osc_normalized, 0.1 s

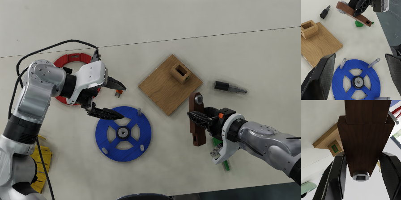R 271 -125 93, 51 61 -61, -30 79 54, 35. L 291 46 155, -20 -85 -48, -96 9 25, 63. Camera 87 -5 919, 26 -2 -97, -6 -100 0

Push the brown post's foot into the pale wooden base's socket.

[0.007, 0.066, 0.034, 0.080, -0.107, 0.076, 1.00, -0.003, -0.005, -0.003, 0.000, 0.000, 0.000, -0.51]
